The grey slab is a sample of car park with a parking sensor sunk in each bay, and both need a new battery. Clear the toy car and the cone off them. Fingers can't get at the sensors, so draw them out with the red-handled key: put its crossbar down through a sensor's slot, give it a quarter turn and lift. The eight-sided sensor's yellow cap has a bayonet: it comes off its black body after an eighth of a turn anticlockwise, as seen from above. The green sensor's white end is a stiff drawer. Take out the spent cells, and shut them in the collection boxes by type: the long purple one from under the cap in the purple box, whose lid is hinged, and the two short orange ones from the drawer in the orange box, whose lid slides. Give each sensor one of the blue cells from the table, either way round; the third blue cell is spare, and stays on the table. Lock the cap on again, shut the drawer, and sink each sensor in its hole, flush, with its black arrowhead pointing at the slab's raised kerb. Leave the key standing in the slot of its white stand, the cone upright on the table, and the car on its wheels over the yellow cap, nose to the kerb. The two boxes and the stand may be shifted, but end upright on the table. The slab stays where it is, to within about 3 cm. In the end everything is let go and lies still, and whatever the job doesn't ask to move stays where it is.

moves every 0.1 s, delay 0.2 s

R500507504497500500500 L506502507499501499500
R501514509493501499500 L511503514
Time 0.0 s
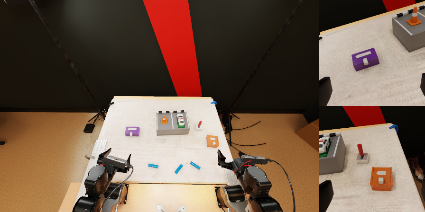C551 R586661308503543590600507493100 L448659310517544588595516474100

R501524515489501499500 L519506524497502498500
R502529520486502498500 L524506532497501498500
R502525519488502498500 L523505530498501497500
R503524519489502498460 L525504531498503497460
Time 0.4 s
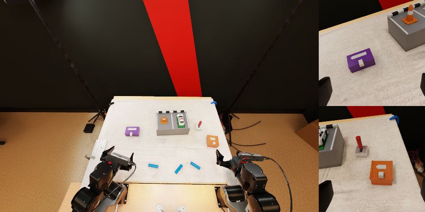C551 R585666311503551586599507493100 L451660314519546586594516471100

R504524520489503499460 L527505532498503497460
R504526522488503499460 L530506535497504497469
R503518516491502499460 L524504525498504497487
R503518516491502499460 L525503525498505496500
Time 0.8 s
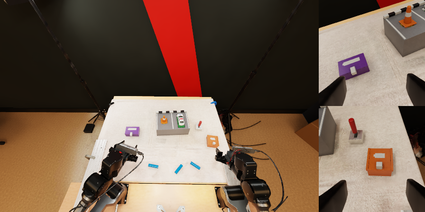C551 R586675316504564577599505490060 L459663324520550584594514469063

R503521518490503499463 L527504528497505496500
R504526521489503499479 L531504533497505496500
R504517517493503499500 L524498526499504496500
R504515516493503499500 L525496527500504496500
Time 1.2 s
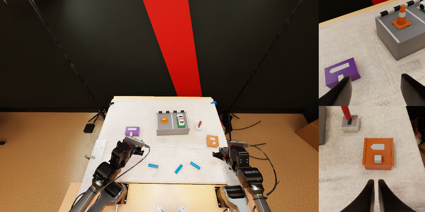C551 R586683320505574568599504489002 L466667332524554580593512464055

R504516515493504499500 L528497530499504496500
R505518517491504499500 L532500535498505496500
R505509515495503499500 L525498526499504496500
R505504515498503499500 L526498526499505496500
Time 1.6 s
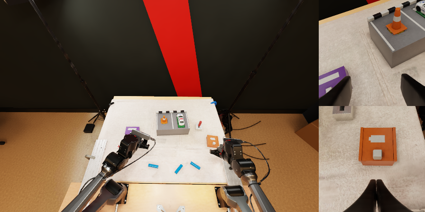C551 R586691324505581558599503487000 L473669340527557578592510461055

R504503514498503499500 L528499528498505496500
R504504514498503499500 L532500534498506496500
R504501512 L525497526499504497500
R504499511500502498500 L525498526499504497500
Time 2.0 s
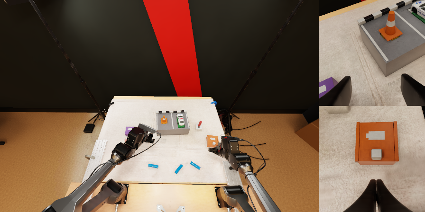C551 R586695326506585552599502486000 L481672348530561573590507457055

R504499510 L528499529498505497500
R504499511500502498500 L533501534498506497500
R504497510 L526499525499505497500
R504497509 L524499523499505497500
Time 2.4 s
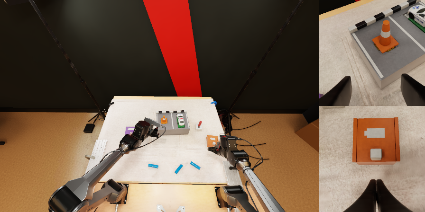C551 R587698327507587548599501485000 L488674357533563570589505454055

R503497509501502499500 L523499522499505497500
R504497509 L523500523499505498500
R504496508 L519499519500504498500
R504495508 L516499516501503498500
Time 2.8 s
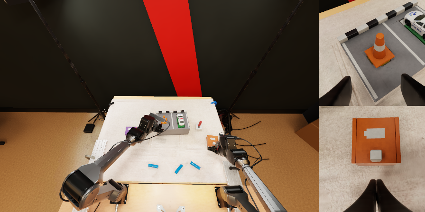C551 R587699328507588547599501485000 L495676364536565566587502451055

R504495507 L514500513501503498500
R504495507 L513500512501502498500
R504495507 L512499510502502498500
R503496506 L511499510502502498500
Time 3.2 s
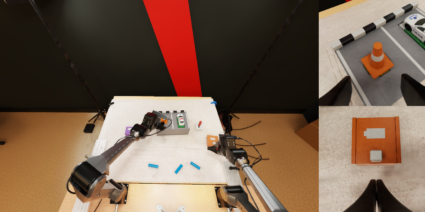C551 R587699328507588547599501484000 L498678368537566565586501450055

R502498504 L511498509502502498500
R501499502 L510497508502502498500
L509497507502502498500
L509497507502502498500
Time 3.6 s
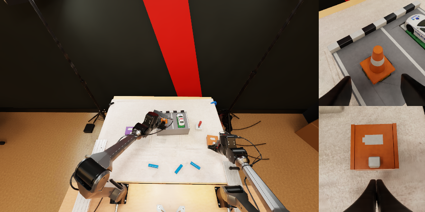C551 R588698330508587548599500483000 L500680370537567565586501450055

L509496505502502498500
L508494504502502498500
L507494503502502498500
L507494503502502498500
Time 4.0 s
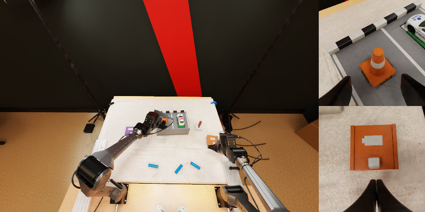C551 R588698330508587548599500483000 L500681371537567565586501450055

L507493503502502498500
L506494502
L504497501
L502499500
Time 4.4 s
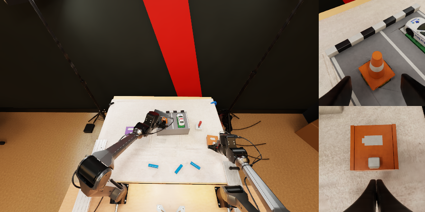C551 R588698330508587548599500483000 L501680372539565565586500449055

hold
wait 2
R500508502 L504505506
R499516505 L507509512
R501517516 L509513516
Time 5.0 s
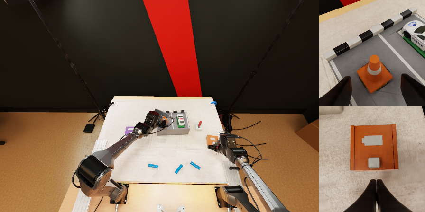C551 R588698330508587548599500483000 L502680372540565565586500448055

R502516523 L509514517
R504510528 L507511513
R503502529 L504506509
R502498527 L503503506
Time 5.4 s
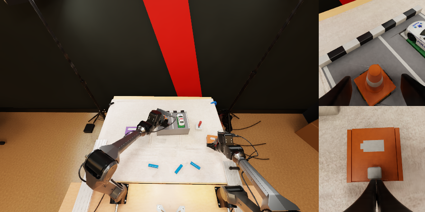C551 R588703335509588547598500482000 L505684377539565565586500448055

R500498518 L501501504
R500498515 L501500503
R500498513 L501501503
R500498513 L501501503
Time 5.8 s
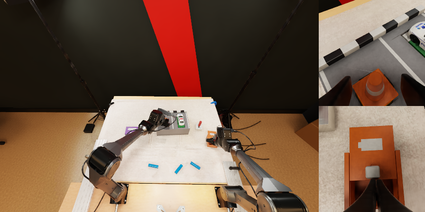C551 R590704343510588547598499481000 L506686379540565565586500448055

R499499511 L500500502
R499499511
R499498511
R499498509
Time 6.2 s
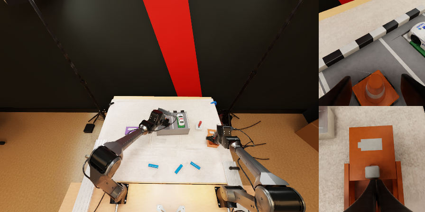C551 R591704346510588547598499481000 L507687379540565565586500448055

R499498507
R498498507
R498498505
R498498504
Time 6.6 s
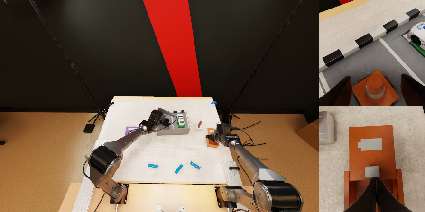C551 R591704348510588547598499481000 L507687379540565565586500448055

R498498503
R498498502
R498498502
R498498502
R498499502
R499499502
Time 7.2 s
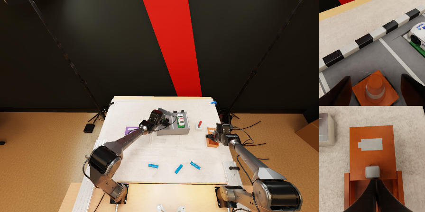C551 R591704349509588547598499482000 L507687379540565565586500448055

hold
hold
hold
hold
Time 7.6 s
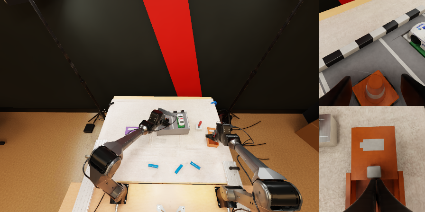C551 R591704349508588548599500483000 L507687379540565565585500448055

R499492495 L500500500501501500460
R499484490 L500500500501501500460
R490473495498498501500 L500500500500501500460
R481467499495497501500 L500502499499500500478
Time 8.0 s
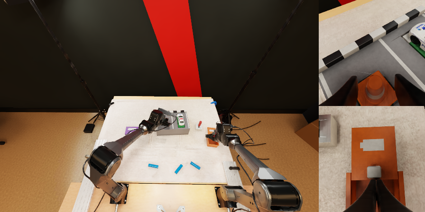C551 R591703349508587548599500483000 L507686379540565565585500448031

R480473501495497501500 L500502499499500500479
R473480503494497501540 L500502499499500500479
R468487505493497500540 L499502499500500500479
R463489508492497500540 L499502499
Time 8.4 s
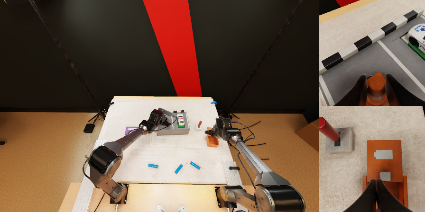C551 R586693352506588547599501486005 L507686379541564565585500447021

R473495504493498499537 L499502499
R474495504493499499524 L499496499
R471494506493499499510 L499490500
R466491509492498499500 L498486500
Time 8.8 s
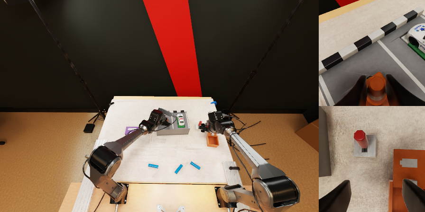C551 R576688357502590544600502491062 L507686379541564565585500447021

R474494505494499499500 L498485500
R474494504493498498500 L489484505
R472493505493498498500 L480484508
R467490508492498498500 L473485511
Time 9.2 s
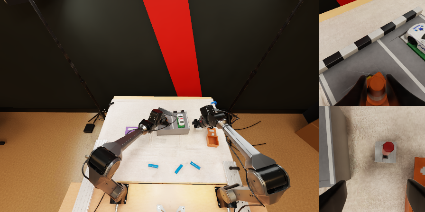C551 R566684362500592540600503494067 L507685379540565564585500447021

R475493504494499498500 L479487508
R475493504494499498500 L475490509501500501490
R472492505493498497500 L469491511
R467490508492497497500 L463493513
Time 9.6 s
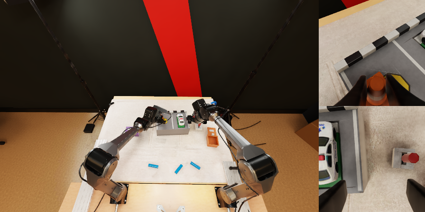C551 R556680367498594535600503497067 L499682382540565564585499448021

R475493503494498497500 L471492511
R478494502494498497500 L471497511
R477493503494498498500 L469502511
R474492505493498498500 L467507512
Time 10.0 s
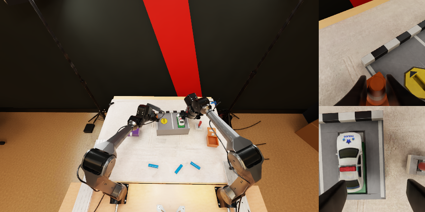C551 R546677372498595531600502501067 L489682386539566564586499448021

R478498502494499498500 L472521510
R485506499495499498500 L481535507
R490512498495500498500 L488544504
R495510496496500498500 L494532502
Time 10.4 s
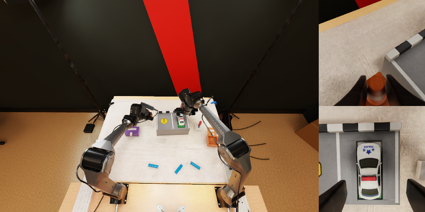C551 R539674377498596528600502503067 L479685390540564565586499448021

R497509495497500499500 L497527502
R498507494 L498523502
R499508494 L499523502
R499508494 L499520501
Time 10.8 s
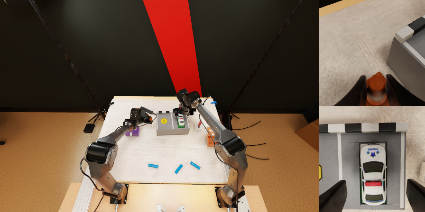C551 R537677378498597526600501503067 L477696390540565564585499448021

R499509494497500499500 L499517500
R500508494497500499500 L499514500
R500508494 L499513500
R499508494 L499512500
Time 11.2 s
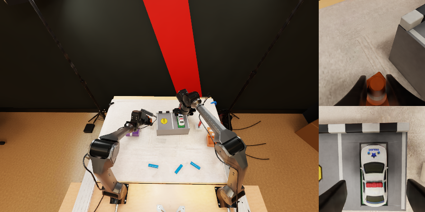C551 R537677378498597526600501504067 L477702390541565564585499448021

R499507494 L499512500
R500507494 L499511500
R500507493 L499509500
R500507493 L499508499
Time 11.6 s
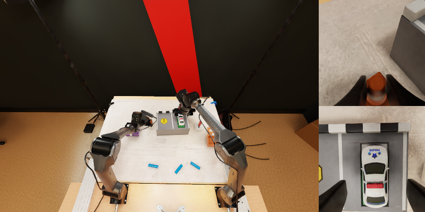C551 R537678378497597526600502504067 L477706390541565565585499448021

R500507493 L499507499
R500505495 L499506499
R500502496 L499505499
R499500497 L499504499
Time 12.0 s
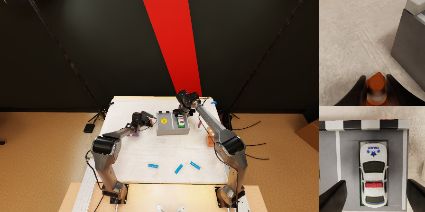C551 R537679378498597524600501504067 L477707390541565565585499448021

L499503499
L499503499
L499502499
hold
